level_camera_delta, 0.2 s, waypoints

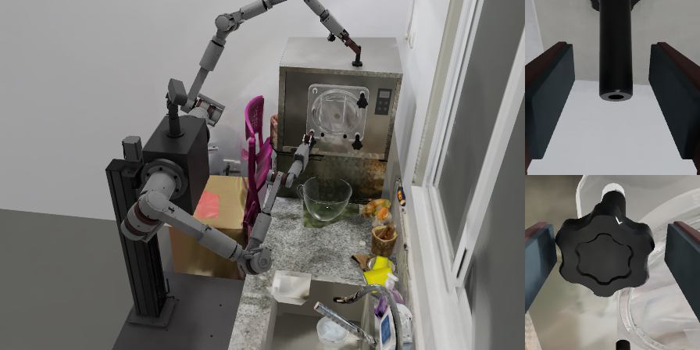R 203 1057 1799, 33 1 95, 1 -100 0, 55. L 373 698 1911, 71 70 3, -4 0 100, 39. Base. Head 24 24. Camera 1631, 0 56 83, 100 0 0

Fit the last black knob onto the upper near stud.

R499500495500500500515 L509508500500500500501 B500500500 E499501
